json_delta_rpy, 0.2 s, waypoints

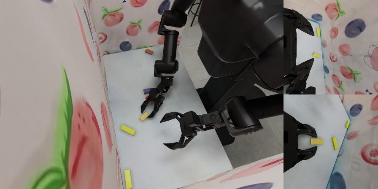R 287 26 16, 61 39 -69, 54 -84 0, 44. L 278 215 242, 82 -15 -56, -16 -99 3, 95. Camera 400 387 972, -12 -47 -88, -97 24 0

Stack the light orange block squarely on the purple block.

{"right": {"position": {"x": -2.3, "y": 0.3, "z": 0.9}, "rotation": {"roll": -0.1, "pitch": 0.1, "yaw": 0.0}, "grip": 0.17}}
